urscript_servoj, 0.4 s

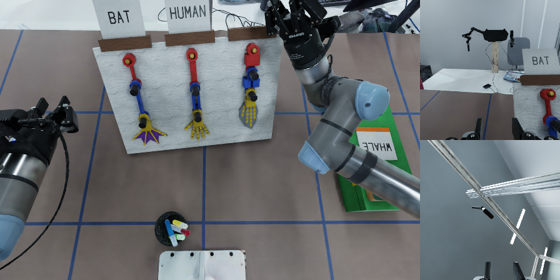R joints 44 -62 93 -135 -68 -73, 639 -161 473, 41 57 71, 44 56 -71, 34. L joints -16 -88 -135 -99 -32 -82, 462 326 331, 92 10 -37, 11 -99 0, 44. Camera 199 -14 797, 34 -2 -94, -1 -100 2
servoj([0.7632, -1.0879, 1.6281, -2.3501, -1.1873, -1.2681]) # right
rq_move(158) # right
servoj([-0.2766, -1.5338, -2.3645, -1.7209, -0.5626, -1.4322]) # left
rq_move(128) # left

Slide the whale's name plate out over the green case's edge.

servoj([0.5007, -1.2711, 1.8826, -2.2103, -0.4432, -1.1817]) # right
rq_move(141) # right
